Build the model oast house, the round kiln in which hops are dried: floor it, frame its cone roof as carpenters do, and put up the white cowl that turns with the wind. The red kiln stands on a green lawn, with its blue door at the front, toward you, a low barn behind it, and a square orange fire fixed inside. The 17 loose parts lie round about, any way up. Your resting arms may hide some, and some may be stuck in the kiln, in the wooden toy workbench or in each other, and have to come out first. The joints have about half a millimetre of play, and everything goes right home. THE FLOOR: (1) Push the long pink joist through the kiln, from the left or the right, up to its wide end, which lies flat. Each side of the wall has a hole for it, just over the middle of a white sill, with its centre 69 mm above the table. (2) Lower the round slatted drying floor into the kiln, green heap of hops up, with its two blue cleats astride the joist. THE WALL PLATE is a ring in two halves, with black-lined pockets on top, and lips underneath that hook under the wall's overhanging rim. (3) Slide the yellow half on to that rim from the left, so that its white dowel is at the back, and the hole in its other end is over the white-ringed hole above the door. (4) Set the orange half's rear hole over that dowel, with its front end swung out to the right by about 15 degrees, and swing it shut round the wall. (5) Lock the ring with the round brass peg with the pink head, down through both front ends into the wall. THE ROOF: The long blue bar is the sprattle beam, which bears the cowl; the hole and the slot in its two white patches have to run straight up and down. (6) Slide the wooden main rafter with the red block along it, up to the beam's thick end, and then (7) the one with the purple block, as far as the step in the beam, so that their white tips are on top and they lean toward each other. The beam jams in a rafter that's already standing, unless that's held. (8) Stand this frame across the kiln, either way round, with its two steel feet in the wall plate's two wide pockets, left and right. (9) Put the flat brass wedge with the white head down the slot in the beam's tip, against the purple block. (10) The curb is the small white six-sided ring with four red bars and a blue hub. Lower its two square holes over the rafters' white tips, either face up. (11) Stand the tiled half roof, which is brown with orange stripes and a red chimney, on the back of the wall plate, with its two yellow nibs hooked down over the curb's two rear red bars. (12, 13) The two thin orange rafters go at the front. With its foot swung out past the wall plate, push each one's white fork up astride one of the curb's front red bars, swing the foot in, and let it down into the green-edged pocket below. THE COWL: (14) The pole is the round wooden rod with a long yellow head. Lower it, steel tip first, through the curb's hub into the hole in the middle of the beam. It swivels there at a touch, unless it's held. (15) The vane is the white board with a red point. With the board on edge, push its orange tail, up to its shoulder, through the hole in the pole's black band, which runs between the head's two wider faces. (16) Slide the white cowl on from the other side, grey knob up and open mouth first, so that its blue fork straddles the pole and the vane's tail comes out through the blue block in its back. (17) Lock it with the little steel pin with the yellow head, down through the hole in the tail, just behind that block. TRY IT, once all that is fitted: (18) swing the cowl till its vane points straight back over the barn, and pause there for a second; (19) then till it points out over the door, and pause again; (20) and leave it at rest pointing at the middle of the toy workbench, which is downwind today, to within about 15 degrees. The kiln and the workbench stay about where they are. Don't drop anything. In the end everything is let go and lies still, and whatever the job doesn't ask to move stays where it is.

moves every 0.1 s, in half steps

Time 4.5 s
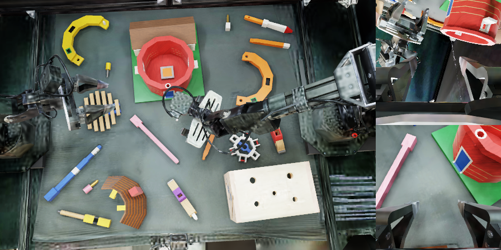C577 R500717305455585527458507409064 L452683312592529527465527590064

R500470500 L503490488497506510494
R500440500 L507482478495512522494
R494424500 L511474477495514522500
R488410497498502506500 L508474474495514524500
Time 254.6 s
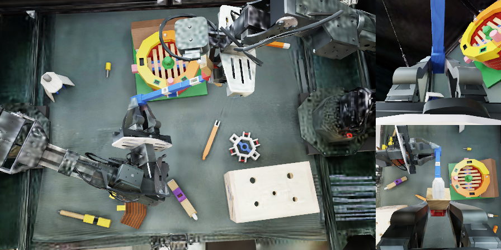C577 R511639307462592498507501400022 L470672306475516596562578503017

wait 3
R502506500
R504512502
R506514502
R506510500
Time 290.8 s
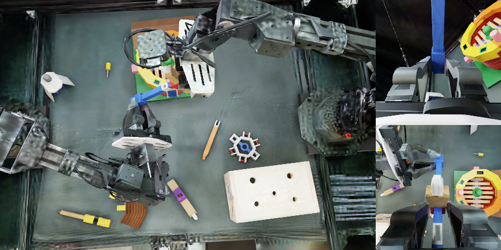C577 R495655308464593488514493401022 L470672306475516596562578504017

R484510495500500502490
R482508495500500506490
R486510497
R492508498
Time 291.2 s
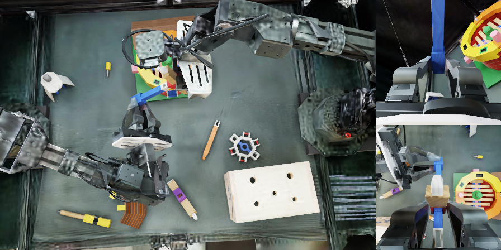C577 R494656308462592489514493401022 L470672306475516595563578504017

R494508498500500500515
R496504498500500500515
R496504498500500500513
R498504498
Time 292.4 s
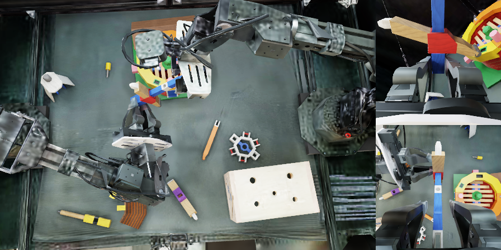C577 R493656308461591489514494401036 L470672306475516596562578503017

R498504498
R498504498
R498504498
R498504498
R498504498
R498504498
R498504498
R498504498
R498504498 L482480507498502500490
R498504498 L461458514494504498490
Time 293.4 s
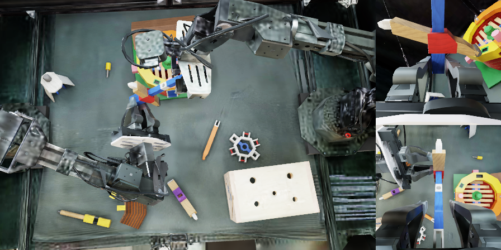C577 R493656308461591489514494401036 L468670306475516596562578503017

R498504498 L447444517492504496490
R498504498 L443440517492504496490
R498504498 L443442517492504496490
R498504498 L443436519493504490490
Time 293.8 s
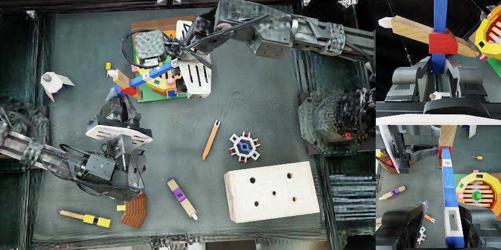C577 R493656308461591489514494401036 L459662308477522595562579497018

R504494500 L443430521493502484490
R508484502 L443428521493500480490
R512476503 L443428521495500478490
R518450505 L435428518489500481490
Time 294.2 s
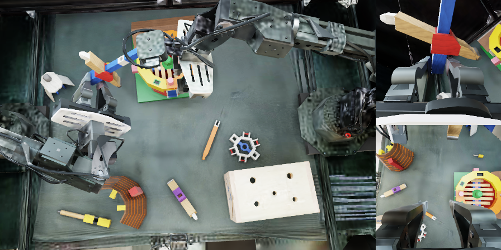C577 R495654308463592488514493401036 L449649312480529594571570493019

R526432508 L427422518485500479490
R530428498504490504500 L431426514483502479490
R533436488506480504500 L439436510483502479490
R531446480508476504500 L451446507483504483490
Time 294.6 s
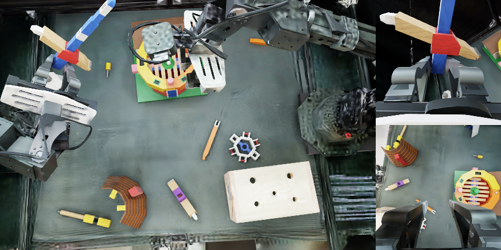C577 R499646308465593488521495402036 L436635315486541590581558487019

R536452470508468502500 L478456497481514485490
R538456460508462500500 L501462488481522485490
R536462460508460500500 L535496476486530495490
R534470464508462500500 L558528469496534508490
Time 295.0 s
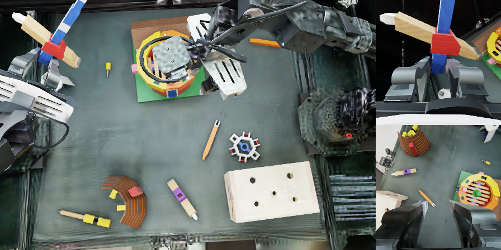C577 R505641302470594485542499409036 L436630314500550587582550472019

R528476472506470502500 L560540469499528512490
R524482473506472502505 L558556471503526518490
R522486473506472502505 L556568471505526520490
R522492473506472500500 L554572471507526522490
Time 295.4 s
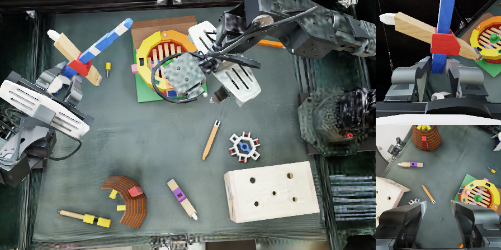C577 R508640298472595483557502418040 L445638309509549586573556460019

R520498473506472500500 L550576473507526522490
R519506475504470498500 L546580475507526524490
R518508475504470498500 L542582474507524524490
R516516471504466498500 L527558482505516518490
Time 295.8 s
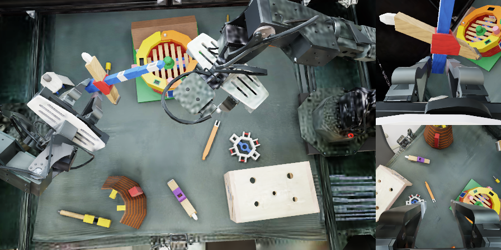C577 R511641294476595482571504430040 L452649306515548586560565453019

R516524465506460498500 L515532489503508510490
R514532461506458498500 L506516496502504506490
R510536459506456498500 L504512496
R504546460504456498505 L504512496
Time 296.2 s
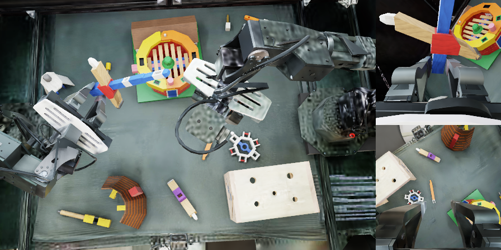C577 R512647287482596480587506451041 L453651305516548586558566453019

R498552460504456496505 L504510496
R492562459504458496500 L504510498
R490568457504458494500 L504510496
R487574455502456494500 L504512496
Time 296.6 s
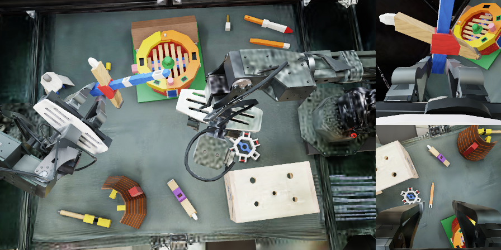C577 R511657280489597479597506477044 L453651305516548586558566452019

R484576457502456494500 L504510498
R490552469502472496500 L504510498
R490550469502474496500 L504510498
R484558465502468496500 L502510498
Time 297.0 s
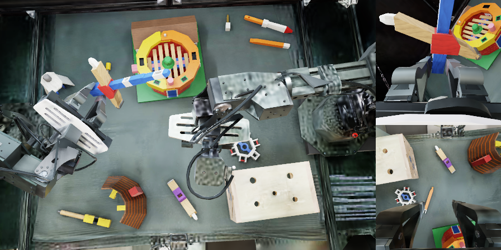C577 R508667275495598479600505497044 L453651305516548586558566452019

R488552469500472496500 L502510498
R486556467500472496500 L502508498
R480560463500470496500 L502508498
R482556465500472496500 L502508498
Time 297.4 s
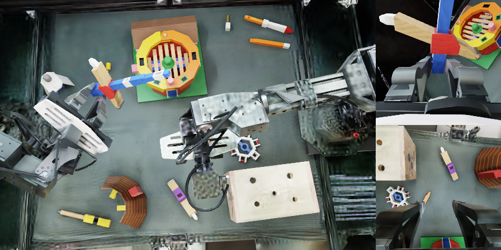C577 R505676270500598480599503513044 L453652305516548586558566452019

R478552461500472498500 L504508498
R472552458500470500500 L502506498
R474548460500472500500 L502506498
R472550458498472500500 L502506498
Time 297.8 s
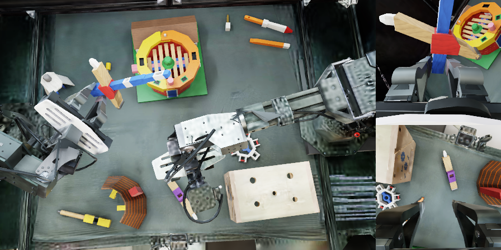C577 R501687263506598481595501532044 L453652305516548586558566452019

R469552456498470500500 L502506498
R468552458498470500500 L502506498
R469554454498472500500 L502506498
R469554454498472502500 L502504498
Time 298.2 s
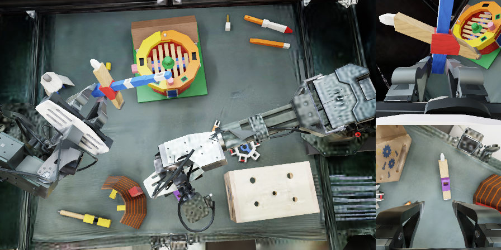C577 R495698256510598482588500548044 L453652305516548586557567452019

R471550456498474502500
R480528469498482502500
R491524479498490500500
R497524486
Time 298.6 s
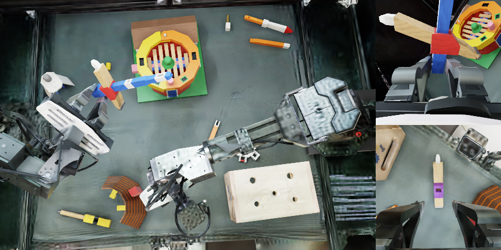C577 R492705252512598482583500556044 L453653305516548586557567452019

R499528488
R503518490
R506516492
R508516492
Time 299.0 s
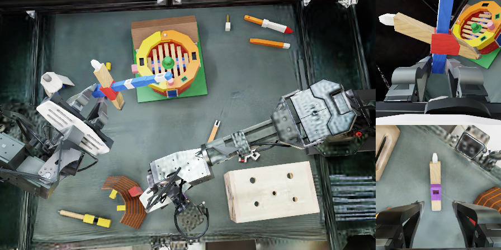C577 R492709251511598482582501556044 L453653305516548586557567452019

R508518494
R508516492
R508516494
R508514494500498498500
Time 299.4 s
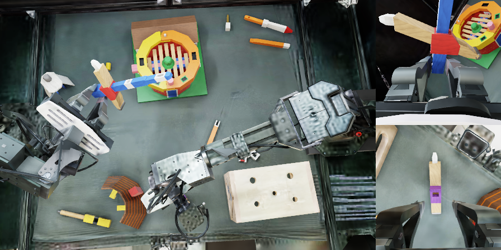C577 R492712250511598482582501557044 L453653305516548586557567452019

R508512494
R506506496
R506502496
R506500496
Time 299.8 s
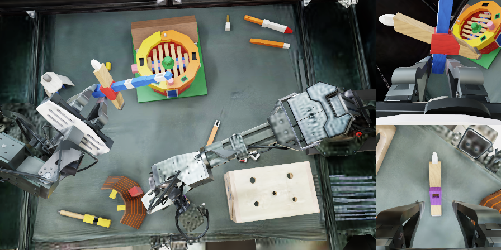C577 R493714250511598482582501557044 L453653305516548586557567452019

R506498496
R506498496
R506498496
R506498496
R506498498
R506498496
R506498496
R506498496
R506498496
R504498498
R504498498
R504498498
R504496498
R504498498
R504498500500498498500
R504496498
R502496500
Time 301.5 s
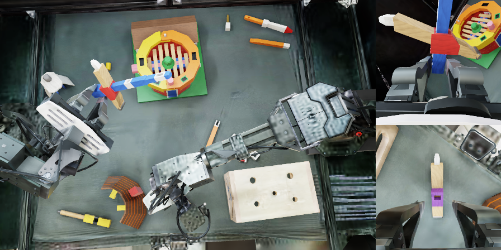C577 R493714250512598482582500557044 L453653305516548586557567452018

hold
R500496498
R498496498
R498496498
R496494498
R496496496
R496496498
R498496498
R498496498
R498496498
R498496498
R498496498
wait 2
R500512498
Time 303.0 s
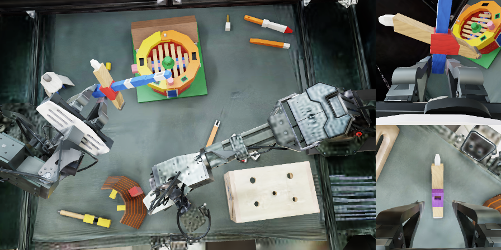C577 R494714250513598482582500558044 L453653305516548586557567452018

R502524494
R506534494
R510536497
R510532499
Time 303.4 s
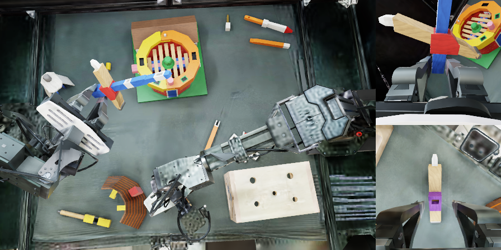C577 R493718248512598482581501558044 L453653305516548586557567452018

R510524501
R510522501
R508522500
R510524501
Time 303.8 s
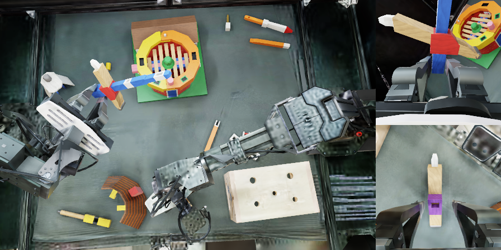C577 R494720248512598482581501558044 L453653305516548586557567452018

R510524501
R510522501
R510516501
R508512502
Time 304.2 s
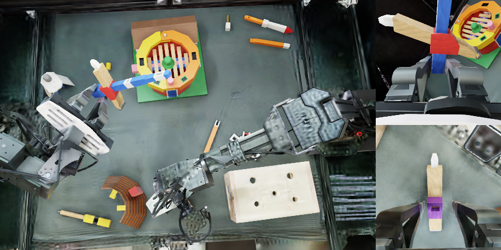C577 R494723248512598482581501558044 L453653305516548586557567452018

R508508504
R508508504
R508508504
R506508502
R506508502
R504506502
R504506502
R504504502
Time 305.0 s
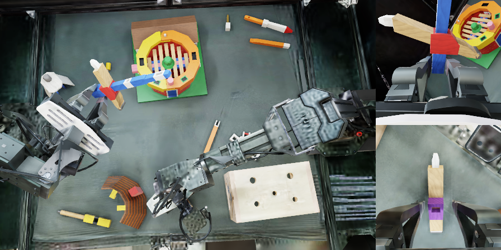C577 R494723248512598482581500558044 L453653305516548586557567452018

R506504502
hold
hold
hold
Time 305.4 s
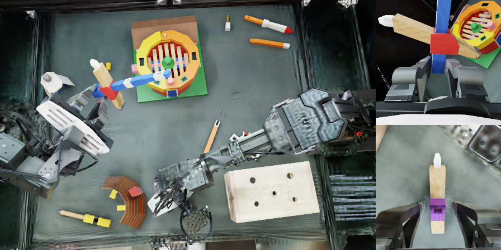C577 R495724248513598482581500558044 L453653305516548586557567452018

R500498500500500500460
R498498500500500500460
R498498500500500500469
R500498500500500500479
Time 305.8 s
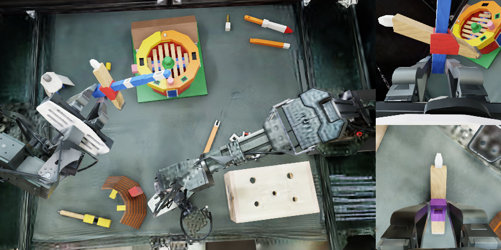C577 R495724248513598482581500558022 L453653305516548586557567452018

R500498500500500500479
R500498500500500500479
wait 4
R498482500
R498464500
R496442500
R490420497
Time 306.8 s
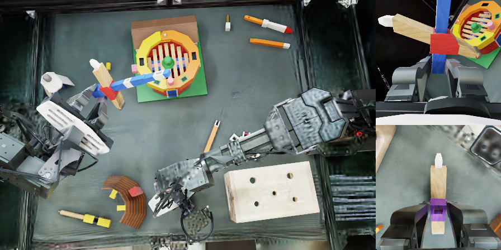C577 R496720248516597483581497559022 L453653305516548586557567452018

R497402510500514508490
R503394522499526510490
R512398537499536510490
R517406547500542508490
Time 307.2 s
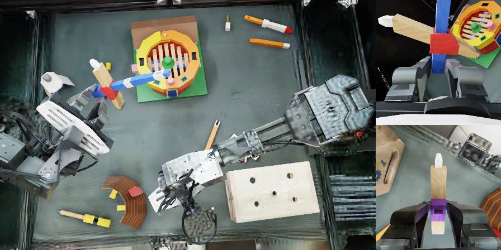C577 R498705251510598481589500546022 L453653305516548586557567452018

R519414553500546508490
R517416553500546508490
R517418549500546508490
R515420547500546508490
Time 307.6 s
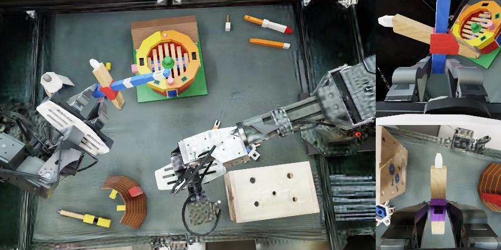C577 R502691258501598479598503519022 L453653305516548586557567452018

R515422545498546508490
R513422545496546508490
R511422545496546508490
R509422545496546506490
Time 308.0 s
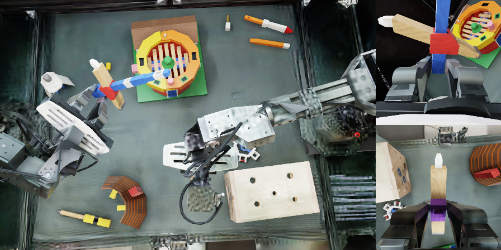C577 R505678265492597478599507492022 L453653305516548586557567452018

R510424543496546506490
R508424543494546508490
R504424540494546508490
R504422540492546508490
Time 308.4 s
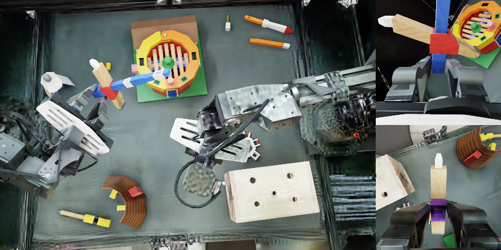C577 R507668270485596478594508468022 L453653305516548586557567452018

R500420538492546508490
R498418538491546510490
R496418538491546510490
R498420538489546509490
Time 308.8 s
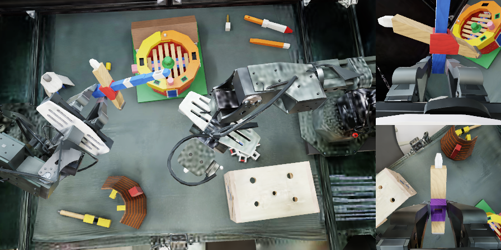C577 R508654276476595478580507440022 L453653305516548586557567452018

R496422536489544509490
R496424538487546511490
R496428536487544509490
R496428536487546511490
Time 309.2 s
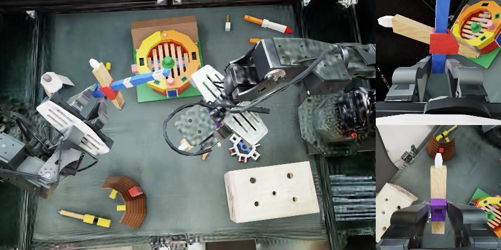C577 R509643281467592479561504421022 L453653305516548586557567452018

R496430536487544509490
R494432536487544509490
R492436536485544511490
R492440536485544511490
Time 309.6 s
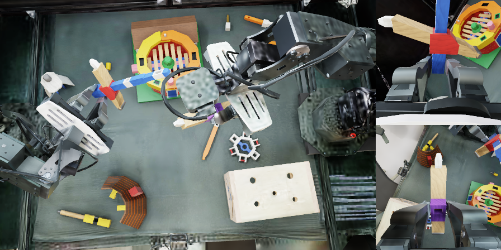C577 R509633286458589481538498408022 L453653305516548586557567452018

R490442535485544511490
R488446535485544511490
R486452535483544511490
R486452535483544511490
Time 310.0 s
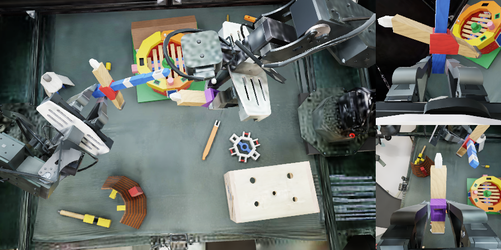C577 R508626290451585484514489402022 L453653305516548586557567452018

R482456537481542511490
R480460537481542513490
R476466537481542513490
R474468537481542513490
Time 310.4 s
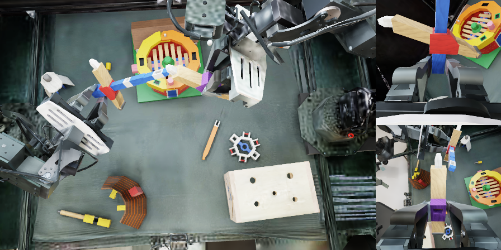C577 R506622294444582486493479403022 L453653305516548586557567452018

R472474536481542513490
R470478538481542513490
R466490530487530511490
R467500522494518508490
